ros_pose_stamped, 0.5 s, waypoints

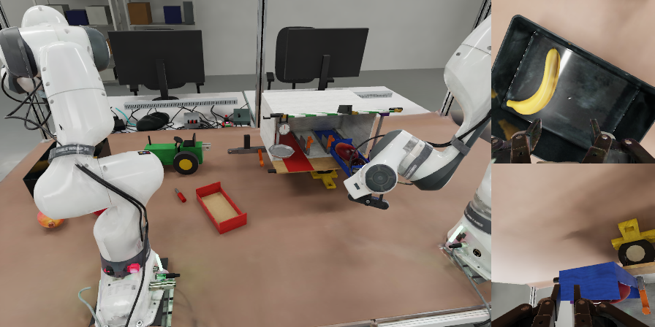R 232 -269 153, 74 -45 -50, 52 86 0, 16. L 592 874 189, 1 1 -100, -86 -52 -1, 59. Camera -546 287 723, 84 -11 -53, -13 -99 1
right_pose: {position: {x: 0.2322, y: -0.2690, z: 0.1531}, orientation: {x: 0.231, y: 0.833, z: -0.135, w: 0.484}}
right_gripper: {position: 0.0160}
left_pose: {position: {x: 0.5919, y: 0.8740, z: 0.1894}, orientation: {x: -0.870, y: 0.492, z: -0.001, w: 0.006}}
left_gripper: {position: 0.0594}

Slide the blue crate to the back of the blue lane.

right_pose: {position: {x: 0.2659, y: -0.2684, z: 0.1334}, orientation: {x: 0.219, y: 0.828, z: -0.137, w: 0.498}}
right_gripper: {position: 0.0161}
left_pose: {position: {x: 0.5918, y: 0.8742, z: 0.1894}, orientation: {x: -0.871, y: 0.492, z: 0.000, w: 0.006}}
left_gripper: {position: 0.0596}
